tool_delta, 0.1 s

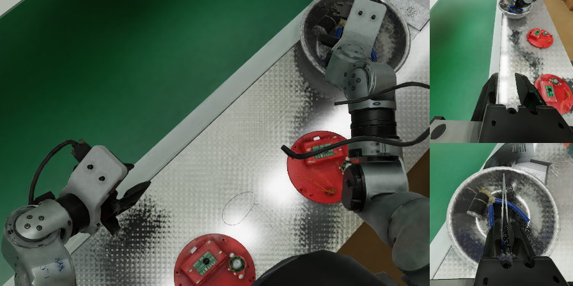R 237 692 412, 28 70 66, 92 0 -39, 10. L -110 612 155, 57 61 55, 71 -1 -71, 29. Camera 729, 0 95 32, 100 0 0

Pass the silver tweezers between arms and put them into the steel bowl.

R495502504500499499490 L500500500500500500499
